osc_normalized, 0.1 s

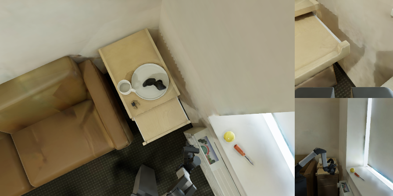R 461 -110 -12, 83 27 -49, 29 -96 -3, 0. Camera 465 198 1503, 11 5 -99, 42 -91 0

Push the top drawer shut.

[-0.013, 0.076, -0.040, 0.003, -0.001, 0.057, 1.00]
